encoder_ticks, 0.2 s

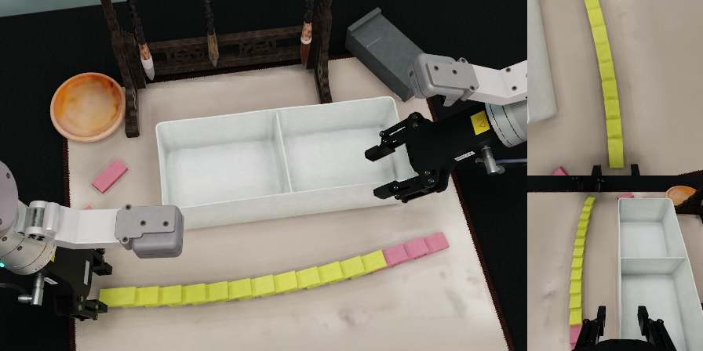R joints 60 42 -71 -59 33 -2 69, 491 -142 102, 0 77 -64, 100 0 0, 41. L joints -68 48 87 -88 -6 27 -65, 413 188 50, -3 -25 -97, -99 14 0, 37. Camera 161 35 804, 44 -6 -90, -13 -99 0
2734,2522,1245,1377,2427,2029,2833,41,1275,2591,3040,1044,1974,2359,1306,37

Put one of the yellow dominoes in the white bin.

2730,2518,1243,1385,2425,2022,2832,40,1262,2588,3065,1049,1956,2353,1323,36
